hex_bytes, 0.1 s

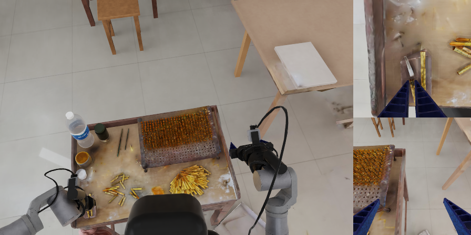R 260 1054 467, -16 60 78, 98 1 19, 103. L -403 1206 241, -5 97 23, 98 0 22, 11. Camera 1248, -1 88 48, 100 2 0

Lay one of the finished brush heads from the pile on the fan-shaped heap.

8008008008008008000007FA8087A8800800800CB3
